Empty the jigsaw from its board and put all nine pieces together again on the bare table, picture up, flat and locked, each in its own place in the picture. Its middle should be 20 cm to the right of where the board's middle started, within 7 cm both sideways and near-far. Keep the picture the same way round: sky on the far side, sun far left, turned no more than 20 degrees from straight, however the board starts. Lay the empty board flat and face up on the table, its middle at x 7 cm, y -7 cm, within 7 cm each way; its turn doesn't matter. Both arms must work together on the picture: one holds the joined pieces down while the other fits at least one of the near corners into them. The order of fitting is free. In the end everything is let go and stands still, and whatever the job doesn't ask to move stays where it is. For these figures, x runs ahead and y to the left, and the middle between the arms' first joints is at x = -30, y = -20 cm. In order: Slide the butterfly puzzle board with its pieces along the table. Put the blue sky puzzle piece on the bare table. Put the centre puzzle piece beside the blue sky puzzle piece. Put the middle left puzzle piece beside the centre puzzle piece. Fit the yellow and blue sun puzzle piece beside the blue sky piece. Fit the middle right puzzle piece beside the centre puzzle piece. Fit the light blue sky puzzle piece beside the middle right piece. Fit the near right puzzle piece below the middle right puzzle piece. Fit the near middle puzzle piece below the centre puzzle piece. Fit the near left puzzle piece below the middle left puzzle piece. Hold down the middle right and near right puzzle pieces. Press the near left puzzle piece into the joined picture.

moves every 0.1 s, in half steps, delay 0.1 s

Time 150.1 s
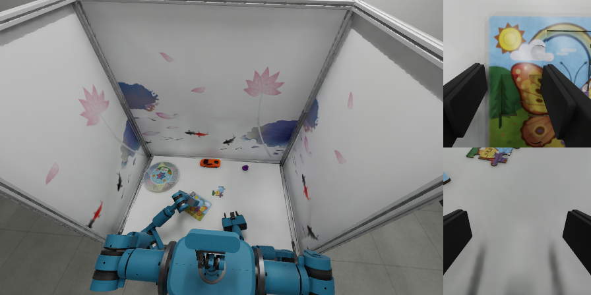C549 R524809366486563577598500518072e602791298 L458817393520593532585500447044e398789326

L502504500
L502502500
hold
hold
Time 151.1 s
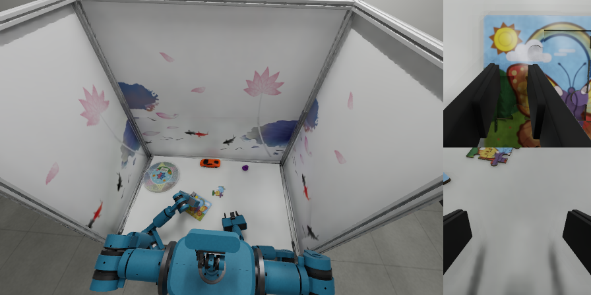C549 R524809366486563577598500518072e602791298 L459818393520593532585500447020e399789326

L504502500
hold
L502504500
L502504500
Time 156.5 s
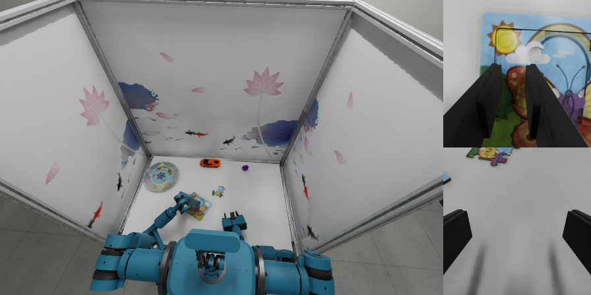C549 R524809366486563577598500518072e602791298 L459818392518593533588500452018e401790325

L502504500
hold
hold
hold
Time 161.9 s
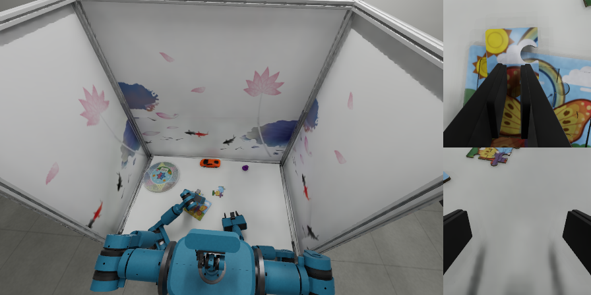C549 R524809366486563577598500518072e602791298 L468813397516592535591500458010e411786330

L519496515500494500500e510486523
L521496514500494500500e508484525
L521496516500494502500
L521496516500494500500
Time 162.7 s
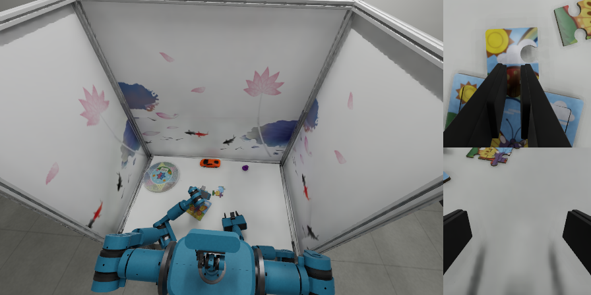C549 R524809366486563577598500518072e602791298 L477812403513593535594500466010e418782336

L521498516502494500500
L521500514500494500500
L523498514500494500500
L523496516e512482521
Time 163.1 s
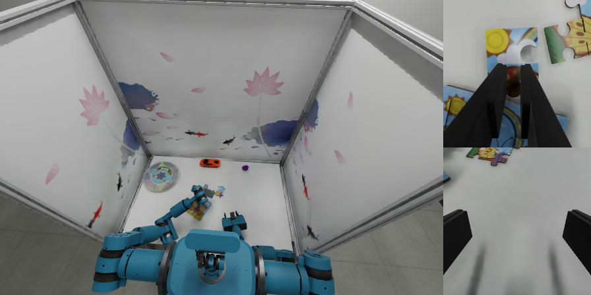C549 R524809366486563577598500518072e602791298 L481812406511593536596500470010e420779339

L517498511500496500500e502482522
L515498513500494500500
L519500515
L523500514500494500500
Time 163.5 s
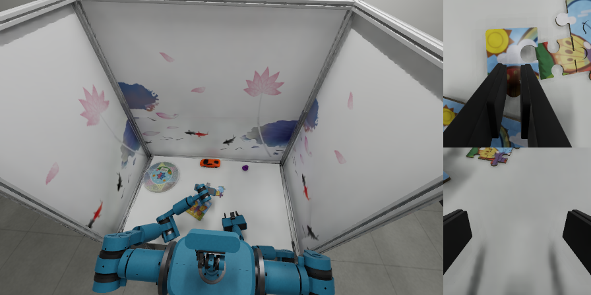C549 R524809366486563577598500518072e602791298 L485812409510592537596500474010e423775343

L521502514500492500500
L523500516500494500500e512478521
L521500516500494502500e510476523
L513498513
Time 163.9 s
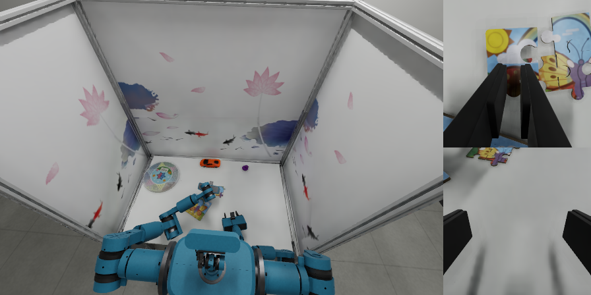C549 R524809366486563577598500518072e602791298 L490812412508593537598500479010e427772345

L515500509500496500500
L517504511
L517506511500496500500
L515504509
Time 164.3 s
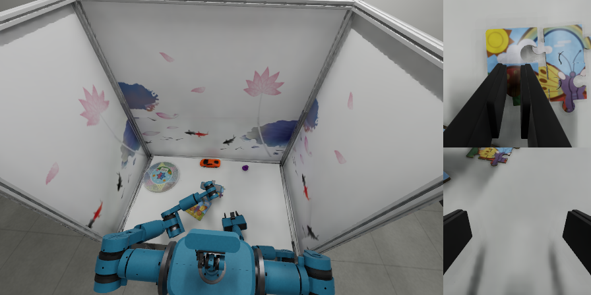C549 R524809366486563577598500518072e602791298 L494813414507593537598500482010e430769347

L513504507500496500500e501486514
L511504507e499486516
L509502507502498500500
L508502505
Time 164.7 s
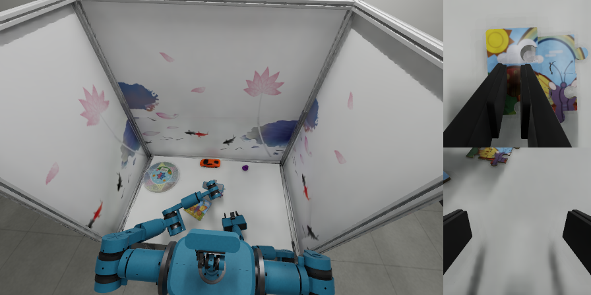C549 R524809366486563577598500518072e602791298 L497814416506592538599500485010e432766349

L508502505500498500500
L506502506
L506502504500498500500
L506502504
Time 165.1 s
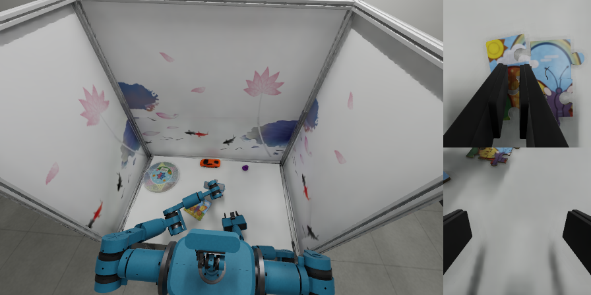C549 R524809366486563577598500518072e602791298 L498814417506592538599500486009e433765349

L504502504500498500500e501488510
L500502502e495492510
L496504500
L498506498
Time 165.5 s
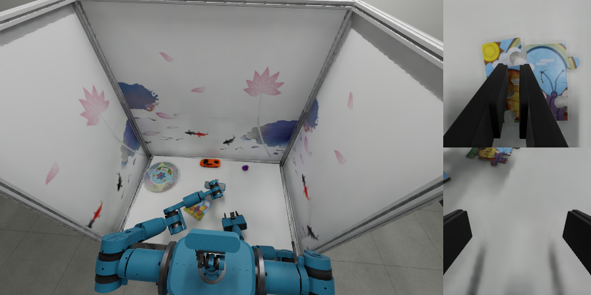C549 R524809366486563577598500518072e602791298 L499814418506592538599500487009e433764350

L498504498
L498504498
L498506498
L498504498
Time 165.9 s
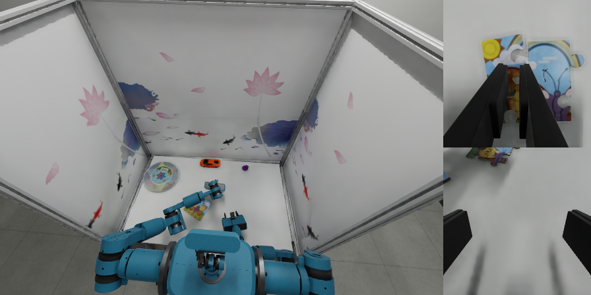C549 R524809366486563577598500518072e602791298 L499815417506592538599500487009e433765350

L496504498
L496504500
L498506500
L498506498
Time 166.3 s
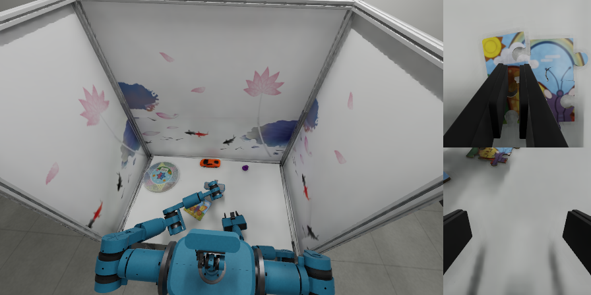C549 R524809366486563577598500518072e602791298 L498816417506592538599499487009e432766349

L498504498
L498504498
hold
hold
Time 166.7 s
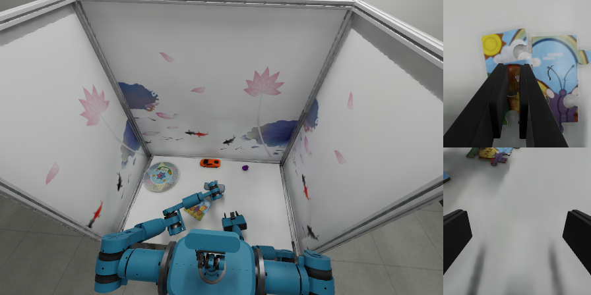C549 R524809366486563577598500518072e602791298 L498817416505592538599500487009e432766349

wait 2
L498502500500504500500
L500502498500508500500
L500504498500510502500
L500506498500512500500
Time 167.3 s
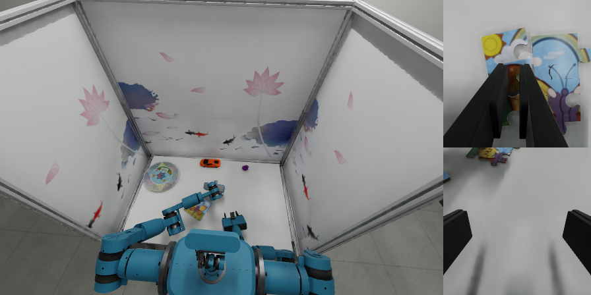C549 R524809366486563577598500518072e602791298 L498817416507592538598500481009e430767349

L498504498500512500500
L496504498500510500500
hold
hold
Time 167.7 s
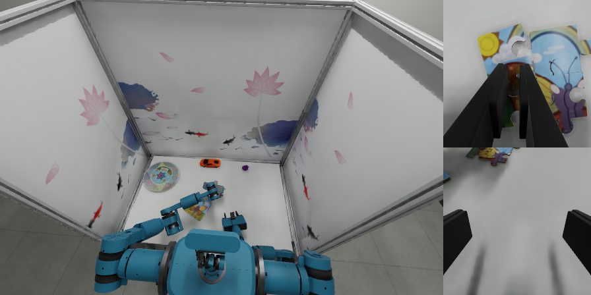C549 R524809366486563577598500518072e602791298 L497818416509592537597500476009e428767350

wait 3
L502502498500514500500
L502502498500528500500
L496500500500516500500
L496500500
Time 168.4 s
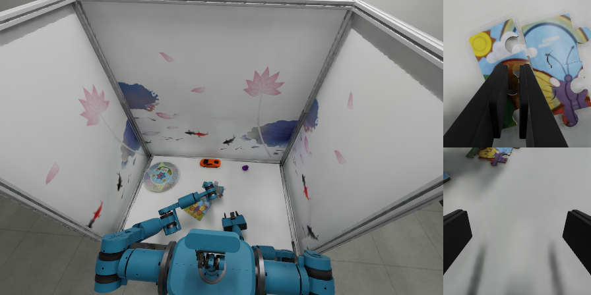C549 R524809366486563577598500518072e602791298 L497818416514592536593500464009e425768350

hold
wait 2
L500500498500508500500
L500500496500516500500
L500502496500518500500
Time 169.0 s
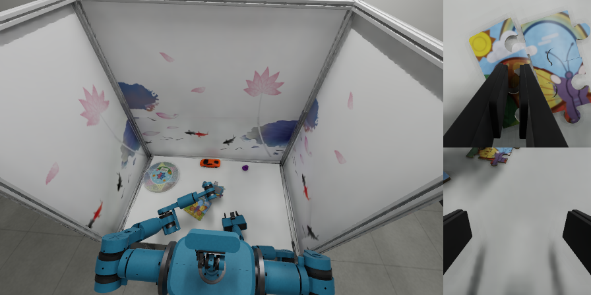C549 R524809366486563577598500518072e602791298 L498819415516592535591500459009e424768350

L500502498500510500500e501508492
Le509508489
hold
hold
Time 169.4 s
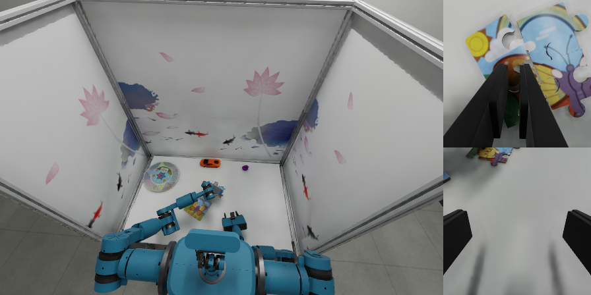C549 R524809366486563577598500518072e602791298 L497819415518592534589500454009e423769350

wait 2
L498500500
L500492500
L504482500
L492480501500514500500
L482484499500526500500e472504504
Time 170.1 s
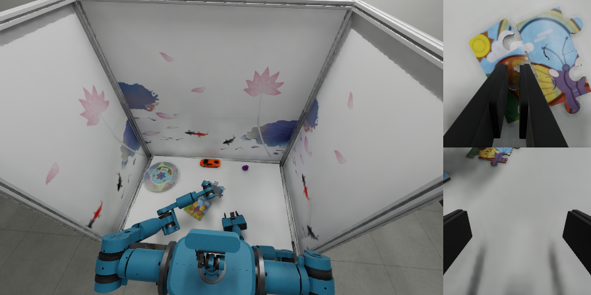C549 R524809366486563577598500518072e602791298 L498816414520592533586500449009e422768350

L484492501500516500500e486506497
L496500498
L500504498
L502504500
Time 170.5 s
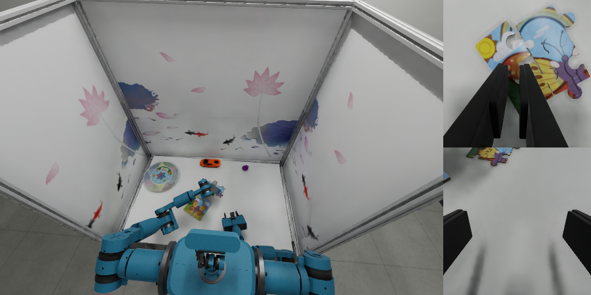C549 R524809366486563577598500518072e602791298 L496815414522592532583500444009e420769351

L502504500
L502504498
L502504498
L502504498
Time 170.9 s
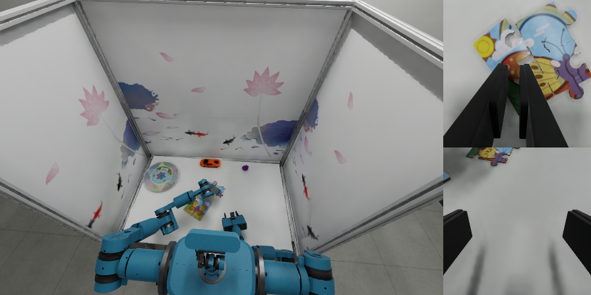C549 R524809366486563577598500518072e602791298 L496816414522592532583500444009e420769350

L502504498
L502504500
hold
Le508504493
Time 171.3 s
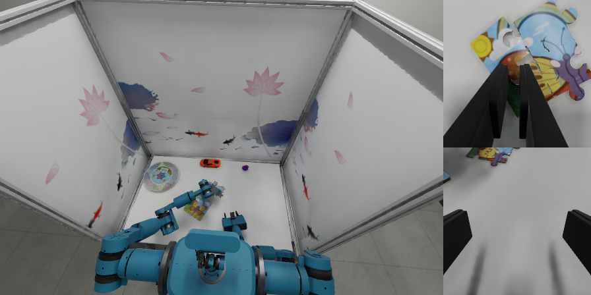C549 R524809366486563577598500518072e602791298 L496816414522592532583500444009e420769350

Le508504493
hold
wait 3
L500504500
L498506500
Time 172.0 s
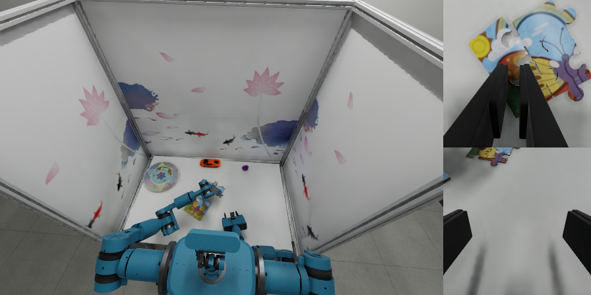C549 R524809366486563577598500518072e602791298 L496817414522592532583500444009e421770349

L498504498
L500504498
L500504500
L498504500
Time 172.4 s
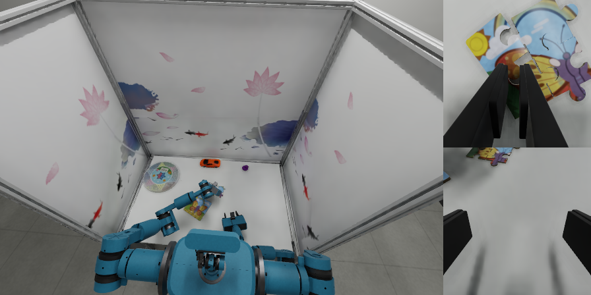C549 R524809366486563577598500518072e602791298 L496818414522592531583499444009e421770349

L498506500
L500506500
hold
hold
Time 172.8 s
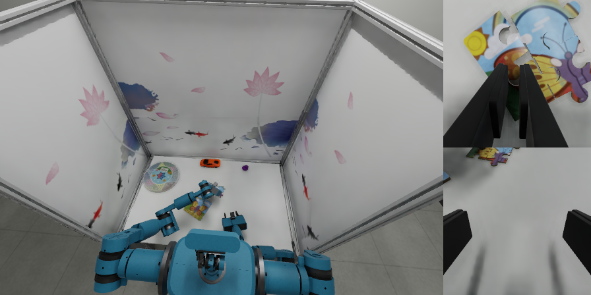C549 R524809366486563577598500518072e602791298 L496818414522592531583499444009e421771348

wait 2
L502500498
L502500496
L502502496
L504502496
L504502498
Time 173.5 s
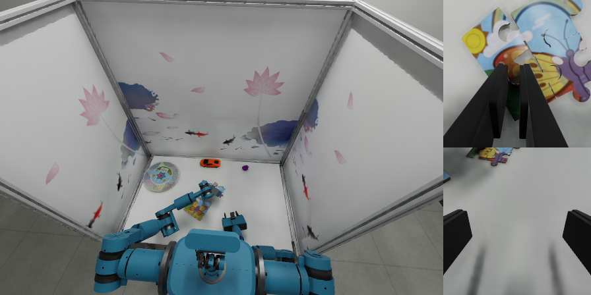C549 R524809366486563577598500518072e602791298 L496819413522592531583500444009e421771348

L502502498
L502502498
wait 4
L498500500
L496500500
L500490500
L504480500
L500484500500504500500
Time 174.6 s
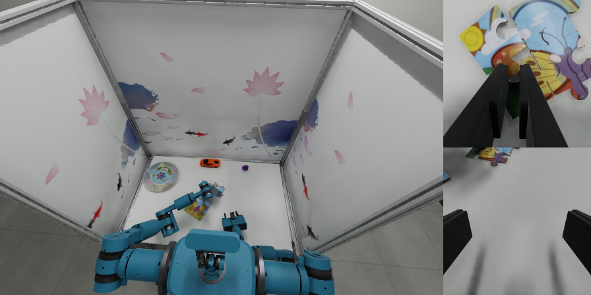C549 R524809366486563577598500518072e602791298 L497817413522592531582500443009e420771348

L494492500500508500500
L492496501502508500500
L492496501502508500500
L488496501500512500500
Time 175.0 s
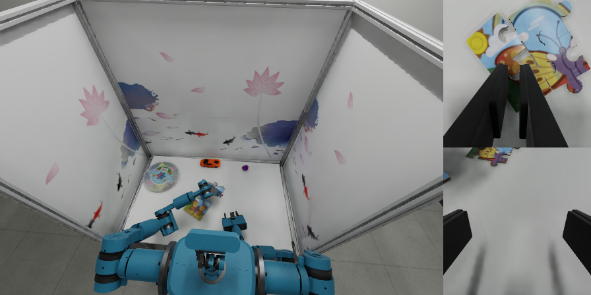C549 R524809366486563577598500518072e602791298 L495816412524592530578500438009e418770350

L486492501500516500500
L492496501500510500500
L500502500
L502504500e511506491
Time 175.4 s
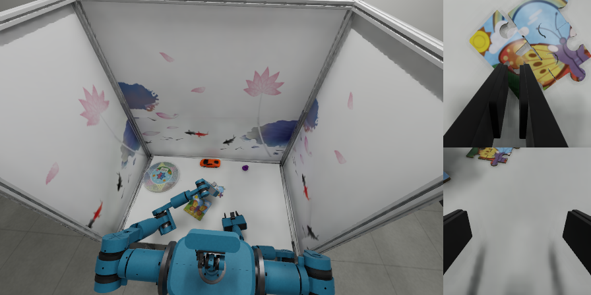C549 R524809366486563577598500518072e602791298 L494816413526592529574500433009e416770350

L502504500e511506491
L504504498
L502502498
L502504498
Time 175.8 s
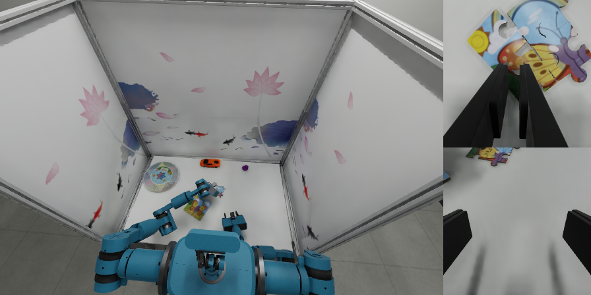C549 R524809366486563577598500518072e602791298 L495816412526592529574500433009e417771349

L502504498
L502504498
hold
hold
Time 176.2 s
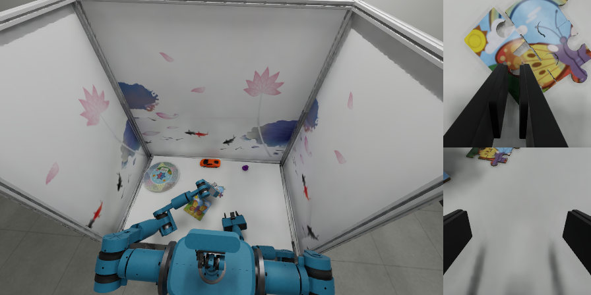C549 R524809366486563577598500518072e602791298 L495817412526592529574500433009e417771349

hold
hold
L500500500500500500514
L500500500500500500508
hold
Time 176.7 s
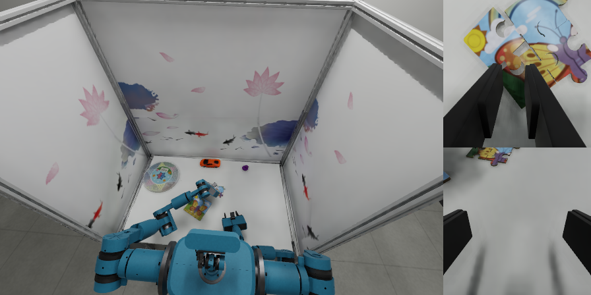C549 R524809366486563577598500518072e602791298 L495817412526592529574500433018e417771349

hold
hold
hold
hold
L500488500500500500540
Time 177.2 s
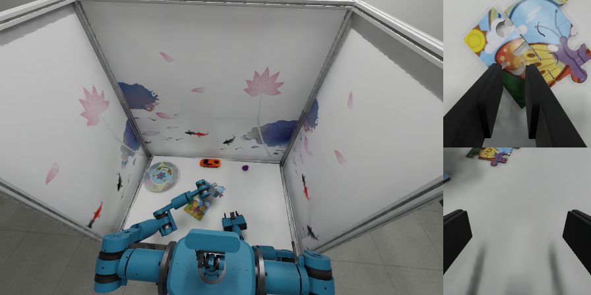C549 R524809366486563577598500518072e602791298 L495817412526592529574500433024e417771349

L500476502500500500540
L502470502500498500529
L502476500500500500514
L500488500
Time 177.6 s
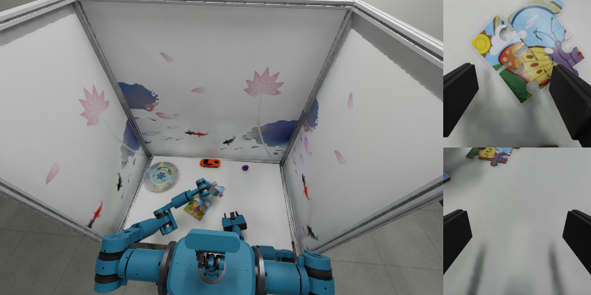C549 R524809366486563577598500518072e602791298 L495812412525592529575500433059e418770350

hold
hold
hold
L503504508498484500484
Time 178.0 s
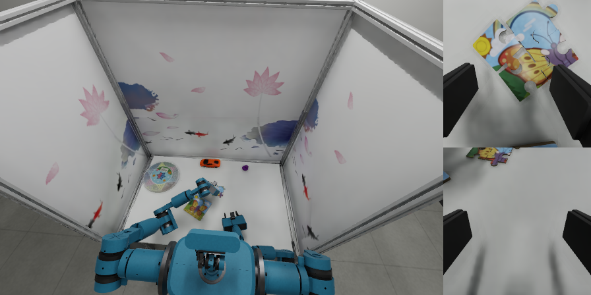C549 R524809366486563577598500518072e602791298 L495812412526592529574500433059e419769350

L503508512498470498484
L507504510498468496493
L509504509498468498500
L509502511498470498500
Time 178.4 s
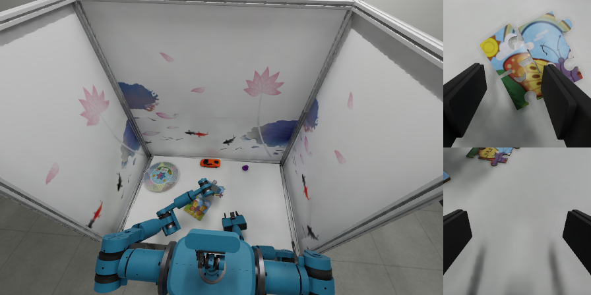C549 R524809366486563577598500518072e602791298 L496812415520592533588498453044e424769349

L509504511498470496500e520488504
L504502506498482498500e503488512
L502500506500484500500
L505500512500478498500
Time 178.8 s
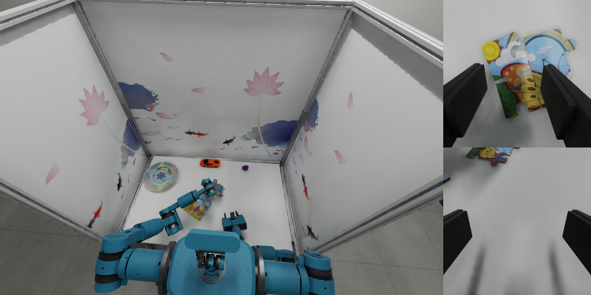C549 R524809366486563577598500518072e602791298 L497813417515593535595496471044e428768349

L505502508498482498500
L502504506498482498500
L504504506498480498500e507486512
L504504506498482500500e503484514
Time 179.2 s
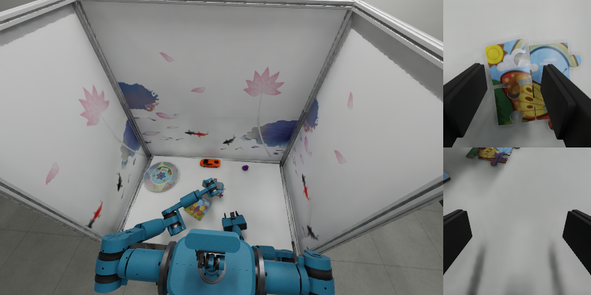C549 R524809366486563577598500518072e602791298 L498814418511593535599493486044e431766349

L502502506500488500500
L500504502500490498500
L500506498500488500500
L500506498500490500500
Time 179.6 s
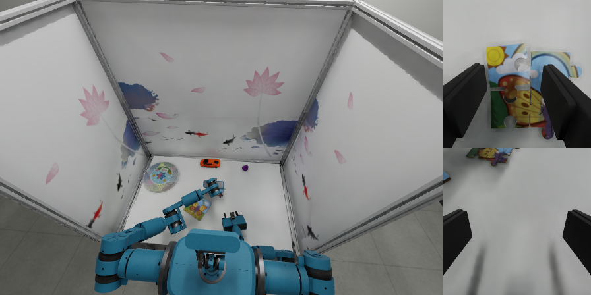C549 R524809366486563577598500518072e602791298 L498815419508593536600494496044e432764350

L500506498500492498500e495494508
L498506498498490500500e493492511
L496504500500492500500
L500504500500492500500
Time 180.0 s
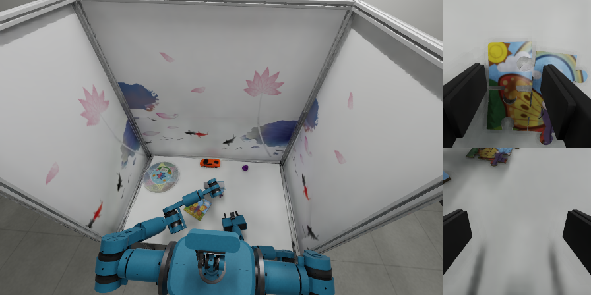C549 R524809366486563577598500518072e602791298 L497816419506593536600493502044e433764351

L500504500
L500502500
L498504498
L496506498
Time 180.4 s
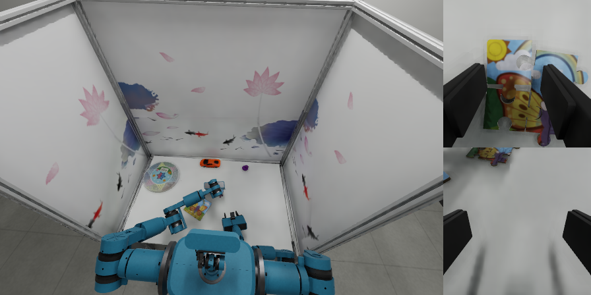C549 R524809366486563577598500518072e602791298 L498817419505593536600493504044e433764350

L496504500e488500505
L498504500e488498507
hold
hold
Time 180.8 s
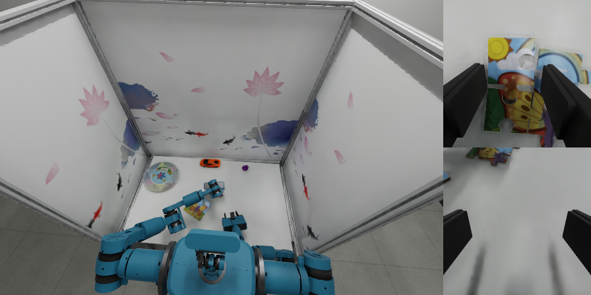C549 R524809366486563577598500518072e602791298 L497818418505593536600493504044e432764351

hold
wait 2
L500502498500500500474
L500504498500500500474
L500504498500500500486
